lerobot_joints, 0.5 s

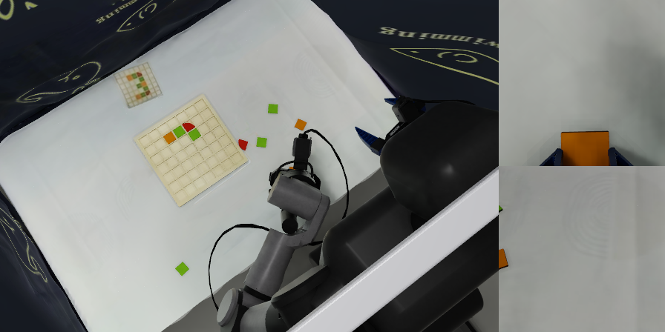R joints 47 -34 20 -140 17 26 -56, 244 -215 126, 80 13 -58, 13 -99 -4, 102. L joints -14 24 -52 -114 -170 -76 -108, 262 8 12, 30 -28 -91, -67 -74 0, 24. Camera 89 283 1415, 18 -14 -97, -60 -80 0
{"right_j1.pos": 46.6, "right_j2.pos": -33.8, "right_j3.pos": 20.2, "right_j4.pos": -140.4, "right_j5.pos": 16.7, "right_j6.pos": 26.3, "right_j7.pos": -56.0, "right_grip.pos": 100, "left_j1.pos": -13.6, "left_j2.pos": 24.0, "left_j3.pos": -52.2, "left_j4.pos": -113.7, "left_j5.pos": -170.5, "left_j6.pos": -75.6, "left_j7.pos": -108.0, "left_grip.pos": 23}

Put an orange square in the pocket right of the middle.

{"right_j1.pos": 46.6, "right_j2.pos": -33.8, "right_j3.pos": 20.2, "right_j4.pos": -140.4, "right_j5.pos": 16.7, "right_j6.pos": 26.3, "right_j7.pos": -56.0, "right_grip.pos": 100, "left_j1.pos": -13.7, "left_j2.pos": 24.9, "left_j3.pos": -52.6, "left_j4.pos": -114.8, "left_j5.pos": -170.5, "left_j6.pos": -75.9, "left_j7.pos": -108.7, "left_grip.pos": 14}
